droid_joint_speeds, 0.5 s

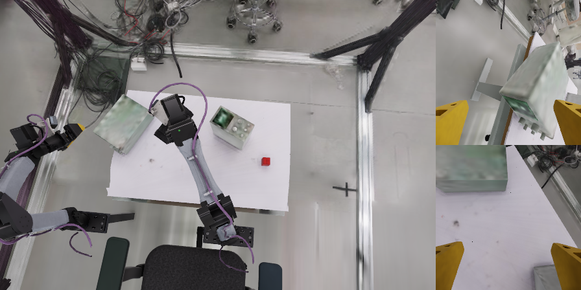R joints 29 110 109 -57 -12 -28, 403 -50 217, 35 43 -83, 85 -52 9, 93. L joints 24 87 49 -19 38 -20, 358 363 100, 64 -38 -67, 29 -69 67, 93. Camera 118 -255 1075, 24 2 -97, 9 -100 0

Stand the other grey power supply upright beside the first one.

[-0.63, 0.19, 0.55, -0.55, -0.19, -0.66, 0.00, 0.08, 0.86, -0.59, 2.04, 0.88, -1.18, 0.00]
